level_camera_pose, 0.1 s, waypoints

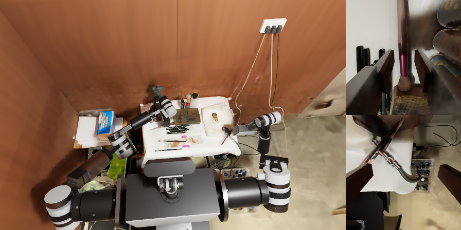R 422 1198 608, -5 97 25, 100 4 7, 74. L -70 1244 722, -2 100 5, -27 -5 96, 24. Camera 1285, -1 84 54, 100 1 0
R606800402495597525600504507074 L483811430498600505473495596024

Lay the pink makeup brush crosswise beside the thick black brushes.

L483814430498600505474495596024
